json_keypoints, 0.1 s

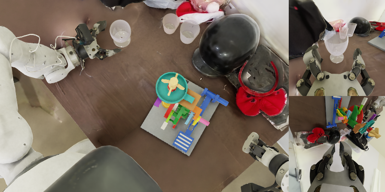R 436 -186 302, 13 61 -78, -37 76 53, 13. L 437 375 76, 95 -32 0, -32 -95 0, 102. Camera 203 -3 1264, 13 12 -98, 69 -72 0
{"right": {"points": [420.5, -258.4, 396.0, 442.6, -198.2, 293.2, 430.3, -173.0, 310.7]}, "left": {"points": [323.3, 413.2, 75.6, 417.9, 317.4, 75.5, 456.4, 433.0, 75.7]}}

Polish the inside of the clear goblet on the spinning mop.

{"right": {"points": [420.5, -258.8, 395.7, 442.6, -198.4, 293.0, 430.3, -173.4, 310.4]}, "left": {"points": [343.7, 405.4, 77.1, 439.1, 310.3, 77.8, 476.7, 426.7, 78.4]}}
